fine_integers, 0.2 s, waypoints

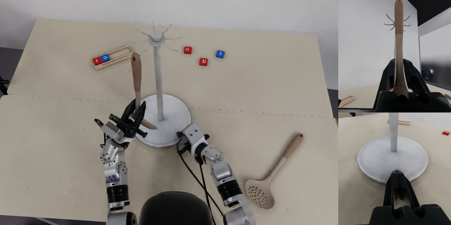R 403 -29 20, 66 63 -41, 70 -71 2, 0. L 384 84 248, 64 -43 64, -57 -82 1, 18. Camera 3 -2 880, 49 1 -87, 4 -100 1
40286,-2863,2025,-21729,-9027,-14155,0,38363,8363,24820,10991,-3260,23230,1758

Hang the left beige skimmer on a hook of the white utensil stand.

39472,-3282,191,-22276,-9017,-13452,0,38938,7909,24614,10990,-3255,23264,0
